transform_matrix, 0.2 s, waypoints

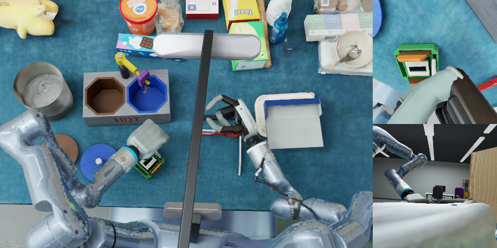R 353 -22 194, -10 94 34, 99 8 8, 20, tips -13 103 113, -28 124 134, -31 81 85, -49 78 81, -63 79 64. L 273 120 56, -20 -22 -95, 78 -62 -2, 5, tips 13 102 108, 34 113 130, 29 80 71, 47 78 67, 63 84 55. Camera -44 -4 1356, 30 3 -95, 10 -99 0
right matrix: -0.045 0.994 -0.098 0.353 -0.344 0.076 0.936 -0.022 0.938 0.075 0.339 0.194; gripper: 0.020; thumb: -0.013 0.103 0.113; index: -0.028 0.124 0.134; middle: -0.031 0.081 0.085; ring: -0.049 0.078 0.081; little: -0.063 0.079 0.064
left matrix: 0.591 0.781 -0.202 0.273 0.750 -0.624 -0.219 0.120 -0.297 -0.022 -0.955 0.056; gripper: 0.005; thumb: 0.013 0.102 0.108; index: 0.034 0.113 0.130; middle: 0.029 0.080 0.071; ring: 0.047 0.078 0.067; little: 0.063 0.084 0.055

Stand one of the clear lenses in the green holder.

right matrix: -0.046 0.994 -0.097 0.353 -0.345 0.075 0.936 -0.022 0.938 0.076 0.339 0.195; gripper: 0.026; thumb: -0.013 0.104 0.112; index: -0.028 0.123 0.133
left matrix: 0.590 0.781 -0.204 0.272 0.750 -0.624 -0.221 0.120 -0.299 -0.022 -0.954 0.043; gripper: 0.000
